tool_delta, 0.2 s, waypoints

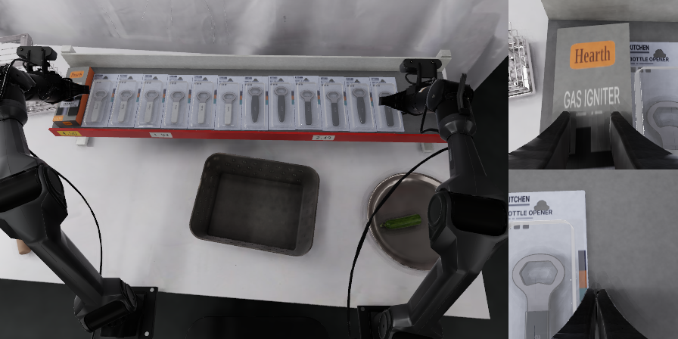R 372 738 504, 3 86 51, 100 -1 -4, 0. L -480 713 532, 2 83 56, 100 0 -3, 27. Camera 881, -1 92 40, 100 1 0

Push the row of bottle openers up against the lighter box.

R494487504502498499500 L496501503499497500499
